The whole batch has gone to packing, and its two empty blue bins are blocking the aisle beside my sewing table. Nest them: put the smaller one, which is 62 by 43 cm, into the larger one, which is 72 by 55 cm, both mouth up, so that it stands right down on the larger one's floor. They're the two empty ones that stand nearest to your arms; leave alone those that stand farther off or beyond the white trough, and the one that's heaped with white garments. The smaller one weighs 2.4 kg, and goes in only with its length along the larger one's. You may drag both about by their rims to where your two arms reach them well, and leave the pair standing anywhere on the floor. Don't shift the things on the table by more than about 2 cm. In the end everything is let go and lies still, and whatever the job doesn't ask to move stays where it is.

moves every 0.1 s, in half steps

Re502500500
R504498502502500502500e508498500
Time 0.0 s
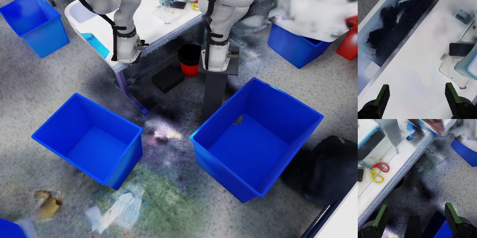C559 R578669613508588547599498487085e542626468 L414671639508588546599500483085e408626489

R508496506504500506500e518496501
R515494511505498510500e530492504
R523490515507498516500e544488505
R531488522509496519500e558484509
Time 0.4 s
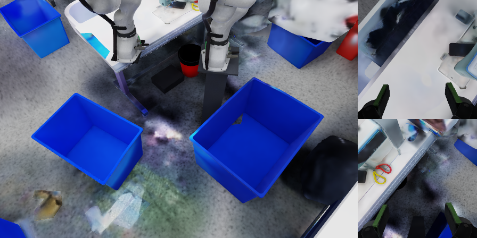C559 R580669614503587549599504486085e545626468 L414671639508588546599500483085e408626489

R541486526509496523500e569480514
R552488529509496523500e577478521
R564496532509498525500e585476525
R576504535506500526500e590476529
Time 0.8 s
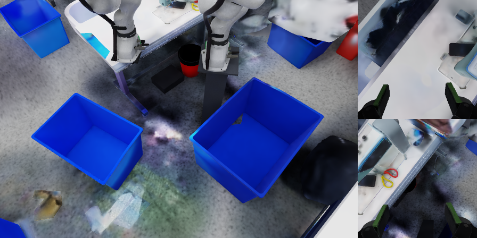C559 R586669616491584553597519487085e555624469 L414671639508588546599500483085e408626489

R588516535506502528500e594476536
R598530534504504528500e596478540
R610546531502508526500e595480546
R621564527500510526500e595484550
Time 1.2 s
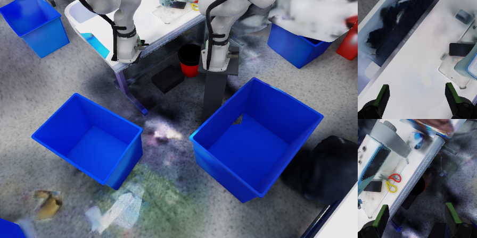C559 R597674619480581555593533485085e566623473 L414671639508588546599500483085e408626489

R627580522499512524500e595486552
R636598512495514524500e591488555
R640616500491518521500e587490559
R645630487489520517500e582492563
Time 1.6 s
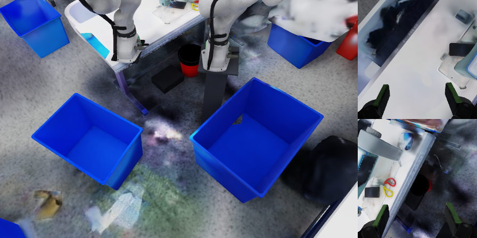C559 R618691620471578556584549476085e581622480 L414671639508588546599500483085e408626489

R648644471485522513500e574492563
R649654453481522509500e568494564
R648658435478524507500e562494566
R647660415474524502500e554492565
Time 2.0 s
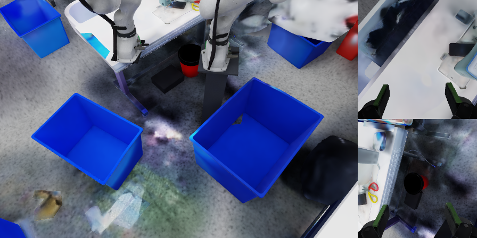C559 R638715611471580553575553461085e591622487 L414671639508588546599500483085e408626489

R646656394470524498500e546490567
R644648374468524494500e540488564
R641636356467524490500e532486564
R638620340465522486500e524484562
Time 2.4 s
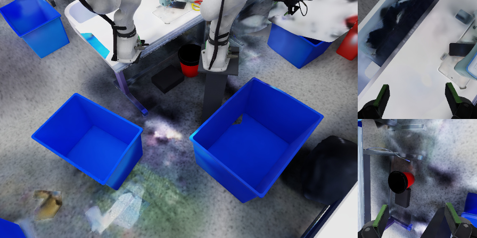C559 R657739592477586545568547443085e597622494 L414671639508588546599500483085e408626489

R632602328463520484500e519484559
R627580319463518482500e513482557
R619560315463518482500e509480553
R611540314465516480500e503480550
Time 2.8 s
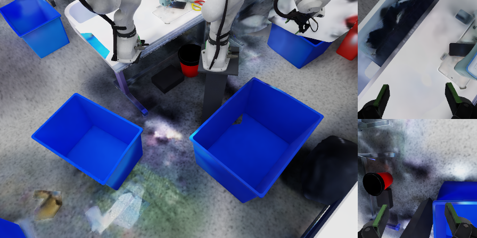C559 R674753565487594532562533429085e599621500 L414671639508588546599500483085e408626489

R603520316465514480500e499480546
R595504323467512480500e498480542
R584490335469510482500e496482538
R575482350471508482500e494484532
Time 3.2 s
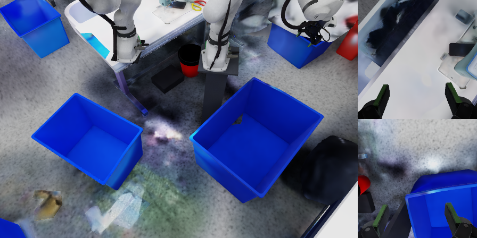C559 R685756541496598519558518421085e599619504 L414671639508588546599500483085e408626489

R564476368475506484500e494486528
R555474385479504485500e495488524
R546474405483504487500e495490520
R536476426485502489500e495492516
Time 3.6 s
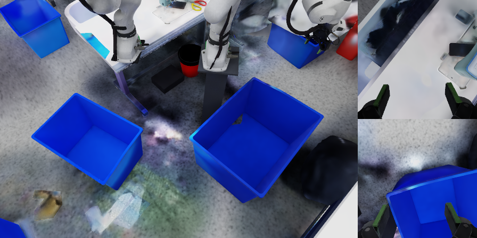C559 R693753521503600508555505416085e598617507 L414671639508588546599500483085e408626489

R527480452488500491500e497494512
R520486473492498494500e499496510
R515490485494498496500
R513494491
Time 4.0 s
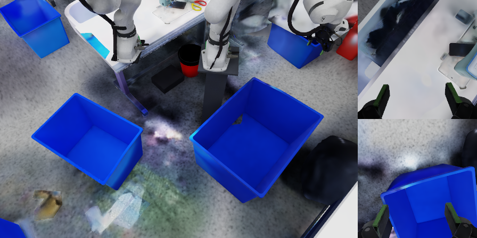C559 R694752517505600505554502416085e598616508 L414671639508588546599500483085e408626489

R513494491
R513494491
R513494491
R510494493
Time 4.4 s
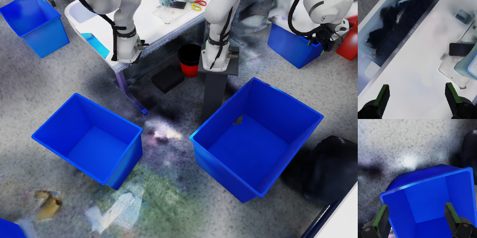C559 R695752516506600504555501416085e598616508 L414671639508588546599500483085e408626489

R506496494
R504498498
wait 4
L498500502e500500500
L492498504500498496500e496498502
L480494507500494492500e492496506
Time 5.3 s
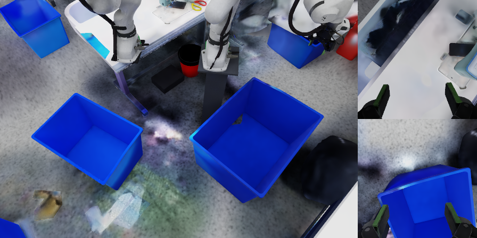C559 R696751516506600504555500417085e598616509 L414671639508588546599500483085e408626489

L465492512501490488500e485492509
L447488519501484482500e481488513
L430484526501478478500e475482519
L412484531501474476500e471478524
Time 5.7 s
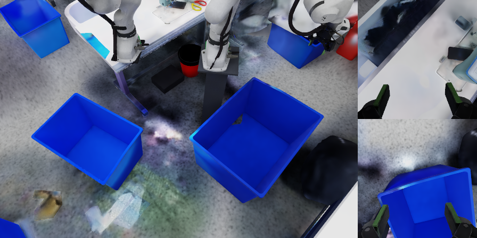C559 R696751516506600504555500417085e598616509 L407670640513587547599490490085e405626490

L394488534500468472500e466474530
L378496533498464470500e462472534
L360506530496460468500e458470538
L342518525496456466500e456472539
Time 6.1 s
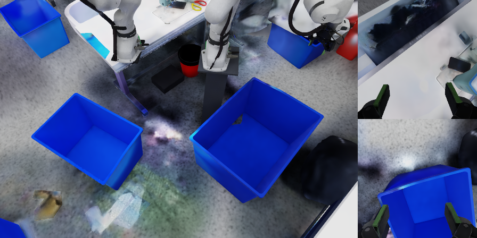C559 R696751516506600504555500417085e598616509 L388671642519584550596474507085e400624492

L327530516494450466500e453474541
L311546505492446463500e451476541
L298564488490442463500e449478541
L289582470486438465500e448480539
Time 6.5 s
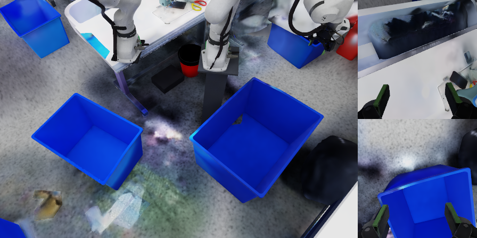C559 R696751516506600504555500417085e598616509 L360679639522582553584456533085e395622495

L283602447484436467500e448484539
L282618423482432467500e450486537
L282634395480430469500e454488535
L288646361476426471500e460488534
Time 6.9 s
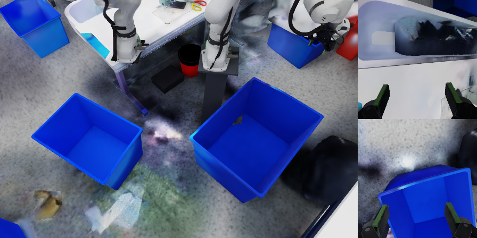C559 R696751516506600504555500417085e598616509 L328699624518582554557446562085e390622498

L352602399479448481500e470488528
L361606376477448485500e472488528
L361618344473442484500e474486529
L352644289467432482500e476486531
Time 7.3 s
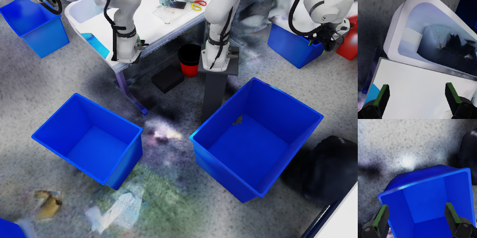C559 R696751516506600504555500417085e598616509 L307717602513585550530448580085e387622499

L390606335473448486500e480488525
L405604310471446488500e485488523
L417604281467442488500e487486523
L426616225461434488500e490484525
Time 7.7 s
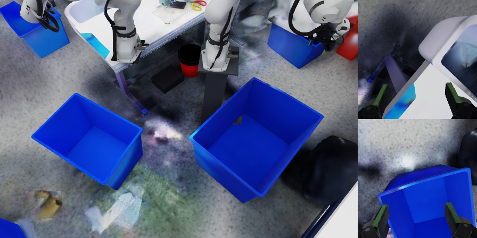C559 R696751516506600504555500417085e598616509 L294736569507590542500458591085e387622500

L446580288468452492500e491484523
L465570274466452492500e495484522
L484560255462448492500e497482524
L503558208457442489500e500480526
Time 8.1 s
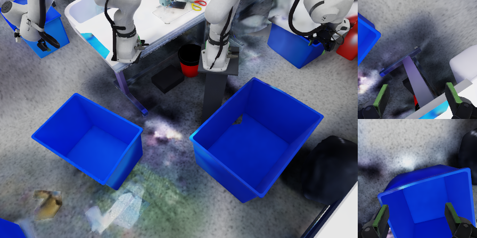C559 R696751516506600504555500417085e598616509 L291749532503595530472472592085e387621500

L505536280466458494500e499482524
L521522277466458494500e501482522
L538512272464456494500e503482522
L557504243460450492500e507480522
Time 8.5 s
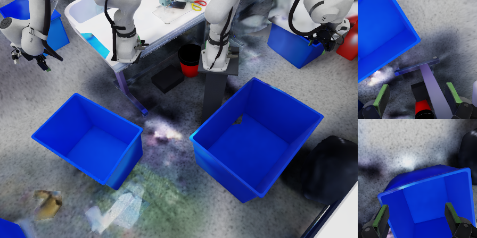C559 R696751516506600504555500417085e598616509 L296755500501598518453485587085e389620501

L576492236460450494500e511480521
L585478253462454494500e511480521
L587470281464458494500e511482521
L581464314468464494500e507482520
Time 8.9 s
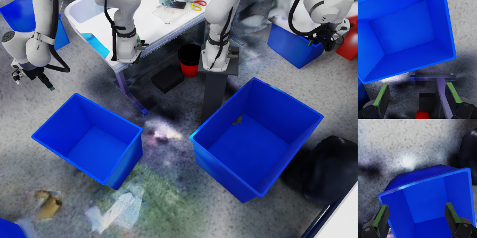C559 R696751516506600504555500417085e598616509 L313755457504600500430503572085e392618502

L571460346470470496500e505484518
L557462377474476496500e503486518
L543466408480482497500e501488516
L524474441486488499500e497492512
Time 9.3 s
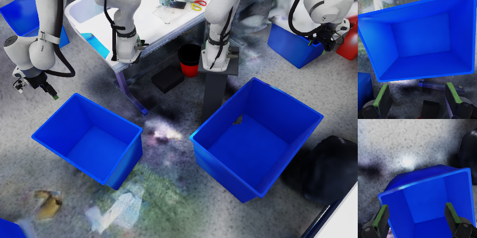C559 R696751516506600504555500417085e598616509 L323751438506599490422511562085e394616503

L506482468490492499500e495494510
L497488484492496500500
L492490492494498500500
L492490492494498500500
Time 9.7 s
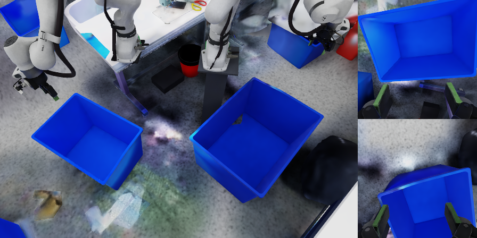C559 R696751516506600504555500417085e598616509 L324750436507599489421512560085e394616503

L492490492494498500500
L495490490494498500500
L494492492
L496494494
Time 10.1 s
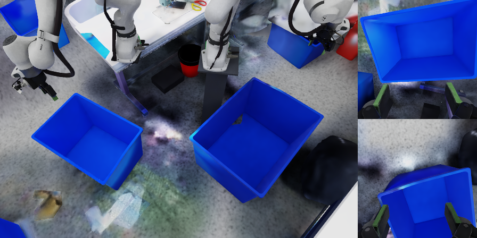C559 R696751516506600504555500417085e598616509 L324749435507599487421513559085e394616504

L498498498
L500500498
hold
hold
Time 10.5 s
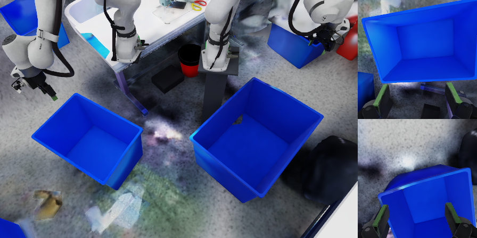C559 R696751516506600504555500417085e598616509 L324749435507599486421514559085e393616504

hold
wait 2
R489506477500504500500 L510510499
R481510457502508500500 L520518495
R461520420502514498500 L537536488
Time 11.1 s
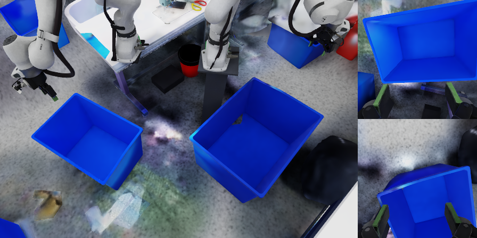C559 R695752512506600504553500415085e597616507 L325749434507599485421515559085e394616504

R446528395502520498500e471498452 L551550485502498498500e530520462
R426534367502524498500e461496442 L565568482e537530450
R415538351500528498500 L571580480504496500500
R407540346502530496500 L573588480504496502500
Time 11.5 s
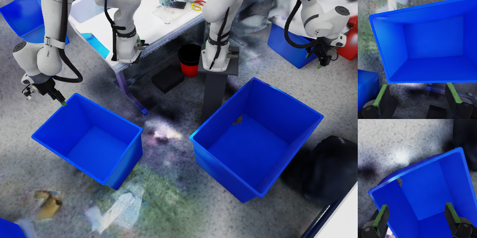C559 R685757491508600503540500408085e593617499 L336757430510598484421518558085e397619499

R405540348502530496500 L571590482504494502500
R403540350500530496500 L571588482504494502500e548550439
R401540350500530496500e452512431 L569586480504494502500e554554437
R399540352500530496500e448518427 L567586478504494504500
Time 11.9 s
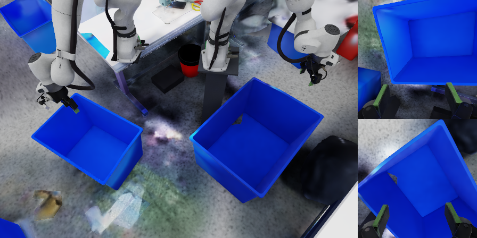C559 R670763465510600502524499403085e586618490 L349769426513598484420519557085e402624492

R397542352502532496500 L564588474504494504500
R396542358502534496500 L560588471504494504500
R398542364502534496500 L558590469502496502500e554572439
R396542364502532496500e442532430 L556592467502496502500e560580439
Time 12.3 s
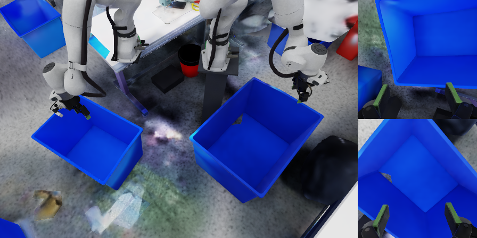C559 R653769442511599501505500400085e578621479 L360780423514598485419520555085e407631485

R394542361502530496500e436538428 L556594465502494502500
R388544359502532494500 L556596465504492502500
R388544359502534494500 L554596463502492502500e559592447
R382546367500532494500 L554596463502492502500e561594452
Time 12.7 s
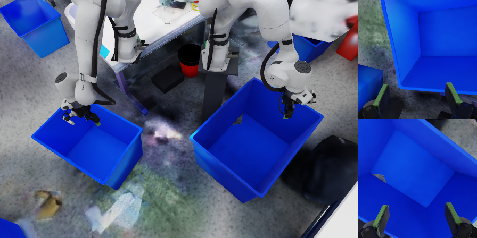C559 R636773423513599499488501401085e569625471 L370791419516598485418521554085e413639479

R377544371500532496500 L554598463502492502500
R371544380500532496500e415550447 L554600465502492502500
R365542386502532496500e407552450 L554602463502492502500e562606466
R354540395502532494500 L552604463e564610470
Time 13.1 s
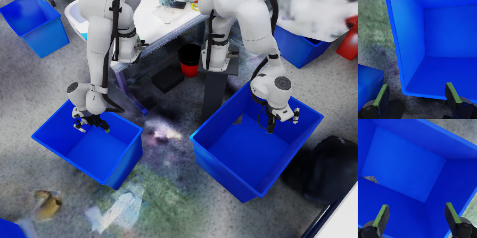C559 R611780402514599497468501405085e555631463 L381806415517598486418522552085e420652474

R349538405502534494500 L552606463
R349542415502534494500 L550606465502496504500
R351548419502534494500 L546606465e563622488
R358566423502540494500e414572471 L544608463e561628492
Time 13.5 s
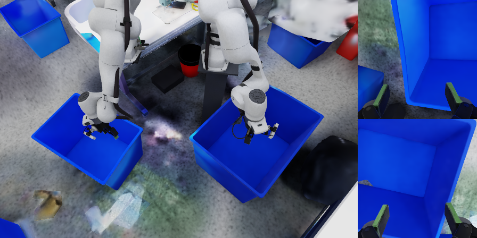C559 R586786389515599495450503413085e541638460 L390820411517597486417522551085e427666471

R362584424502544494500e420588467 L542612462
R380610427500540494500 L540614462
R392630427500532496500 L538616462
R420658431500520498500 L534618464e537644516
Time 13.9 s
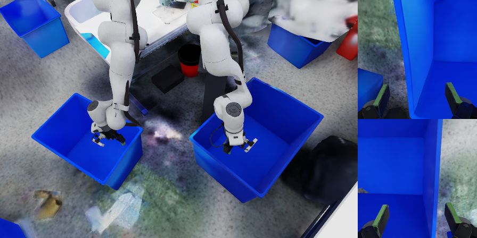C559 R565800381516598493434506425085e530651455 L398835408517598486417522551085e432681470

R438676430498510498500e464686460 L532620464e529648522
R464684436e478698467 L526614467
R477686443 L522606469502496504500
R491674451 L516588473
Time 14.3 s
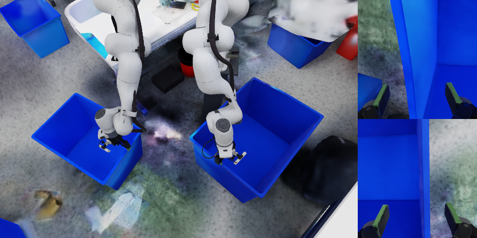C559 R559822376517598493432506427085e526672451 L402848406517598486417522552085e433696472

R501658456 L510572475
R506630458 L503552476
R512608461498496504500e529638514 L501538480
R510576465500496504500e523608515 L499524482
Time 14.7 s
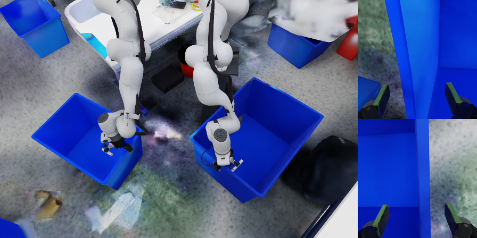C559 R559844373518598492432506427085e529695451 L404857404517598486417522551085e432705474

R508554468 L497516486
R500532474 L495510488
R497516478 L494508492
R497506482 L494506494
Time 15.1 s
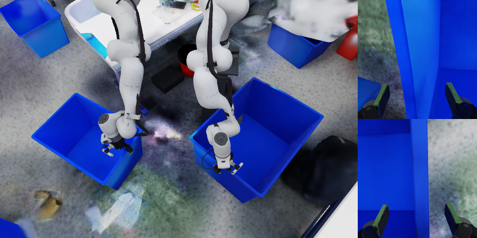C559 R560850371517598491431506428085e530704453 L404857403517598486417522551085e432707475

R501500486 L494506494
R503498488 L496506496
R503498490 L500506500
R502498492 L502504502
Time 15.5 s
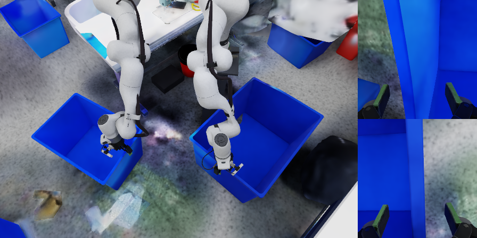C559 R560849370517598492431506428085e530704453 L403858402516598486417521551085e431708475

R502500496 L502502502
hold
hold
hold
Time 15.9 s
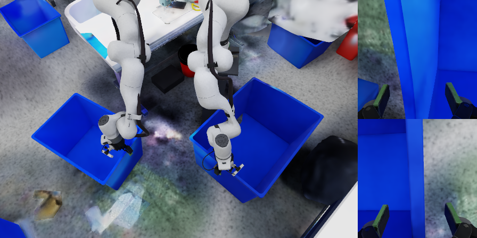C559 R560850369517598492432506427085e531705453 L403859402516598487416521551085e432709476

hold
hold
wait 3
R498502500500500500460 L494498506500500500460
R498506498500500500460 L490498507500500500460
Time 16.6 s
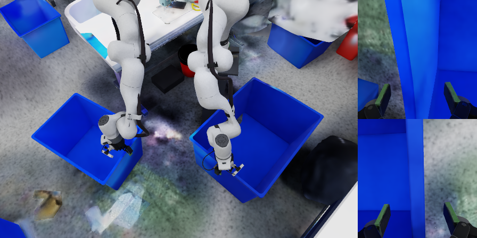C559 R560850369517598492432506427082e531705453 L403858402516598487416520550082e432709476

R498504498500500500460 L490498507500500500460
R498504498500500500460 L492498506500500500460
R500504498500500500460 L496498504500500500460
R500502500500500500460 L496498502498500498460
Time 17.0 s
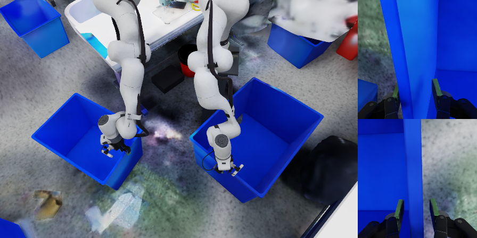C559 R560850369516598492432505427036e531705453 L402859402515598487416520551042e432709476

R502502500500500500460 L498498502498500498460
R502502500500500500469 L498498502498500498461
R502490500498500502478 L498486502498500496470
R496478496496500504487 L504474498496500494476
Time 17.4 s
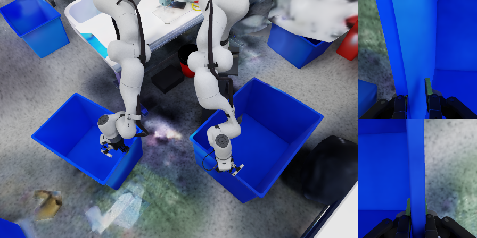C559 R560850370516598493432506427013e531705453 L402859403515598487416519551024e432709476

R496478496496500504487 L504474498496500494476
R496478496496500504487e488476495 L504474498496500494476
R496478496e488476495 L502474496496502494490
R496478496 L502474496496502494490
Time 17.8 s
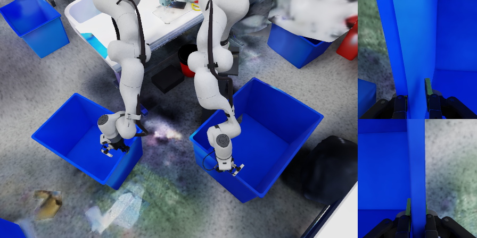C559 R560850370515599492432505427013e531705453 L402859403515598488416519550024e432709475

R498478496 L502474494496502494490
R498478496 L502474494496502494490
R498478496 L504476494496502494490
R498478498 L506480492496502496490
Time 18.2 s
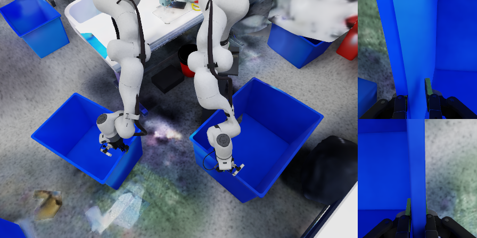C559 R560850370514599492432504427013e531705453 L401857404516598487416520550024e432707475

R498478496 L509486490
R498480496 L511490489
R498484494 L513494489
R496486492 L513496489
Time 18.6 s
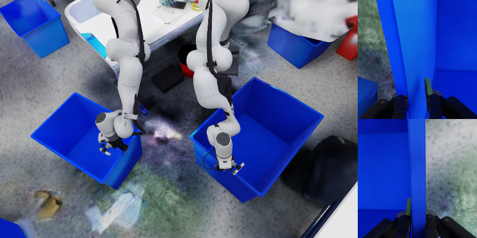C559 R560849371515599492432504427013e530703453 L400856404517598487416521550024e432705474

R497490490 L515496487
R495492490 L515496487
R495494488 L513498489
R495494488 L511498489
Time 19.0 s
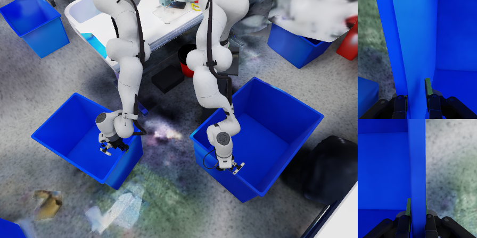C559 R560848371515599492432504427013e530702453 L401856404517598486416522550024e432705474

R495494488 L507500490
R495494488 L502500494
R495496488 L498502496
R497496490 L498504496
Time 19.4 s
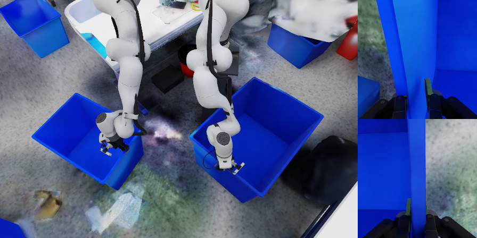C559 R560848370515599491432504427013e530702452 L402855403518597486416523550024e432705474

R496498492 L498504496
R498500494 L498504498
R498502496 L498504498
R500502496 L498504498
R500504496 L498504498
R500504498 L496504500
R500504498 L496504500
R502504498 L496504500
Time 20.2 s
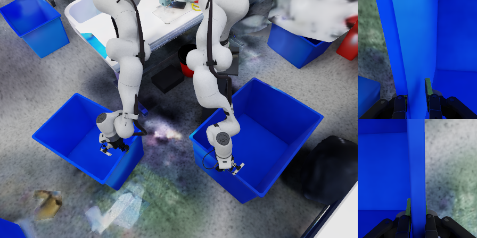C559 R559847369515598491432503427013e530702452 L402855403518597486417523551024e432705474

R502504500 L496504500
R502504500 L496504502
R504504500 L496504502
R504504500 L496504502
R504504500 L496502502
R502504500 L496502502
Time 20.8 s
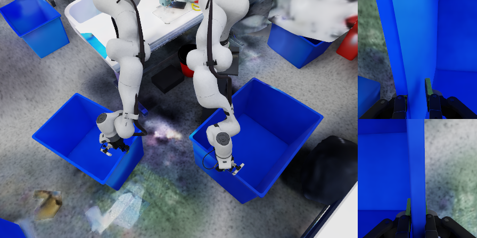C559 R559847369515598491432503427013e530702452 L403855403518597486417523551024e432705474

R508498496 L499496510500498500490
R514492493498496500490 L503492518500496500490
R525482485496494502490 L510484535498492498490
R533472478496492502490 L517476549498488496490
